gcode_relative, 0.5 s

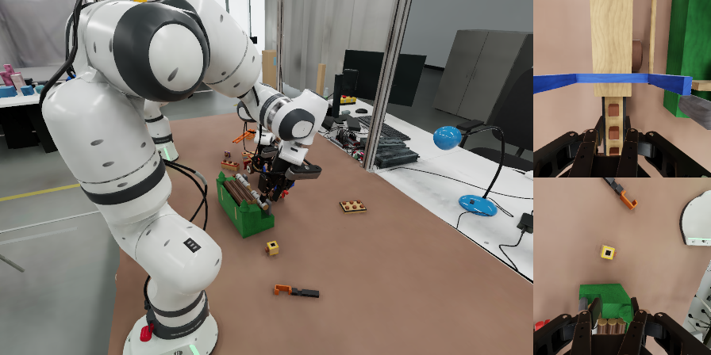R 310 -291 201, -35 10 -93, -91 -26 32, 50. L 424 44 86, -4 2 -100, -99 -15 3, 32. Camera 53 -936 716, 30 79 -53, 93 -36 0

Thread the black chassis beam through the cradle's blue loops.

T1 G91 G1 X-0.1 Y0.8 Z0.1 A0.1 B-0.2 C0.0 S49.7
T2 G91 G1 X-2.8 Y-1.8 Z-6.8 A0.0 B0.0 C0.0 S0.2
